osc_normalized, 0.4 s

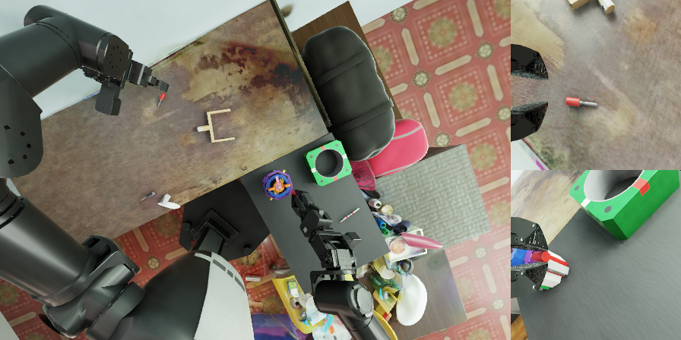R 389 -42 87, 18 54 -82, -90 -26 -36, 14. L 358 552 67, 7 -9 -99, -33 94 -11, 29. Camera 416 173 819, -8 -7 -99, 66 -75 0

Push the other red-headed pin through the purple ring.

[0.000, 0.000, 0.000, 0.000, 0.000, 0.000, 1.00, -0.104, 0.038, -0.029, 0.098, 0.208, -0.182, 0.38]
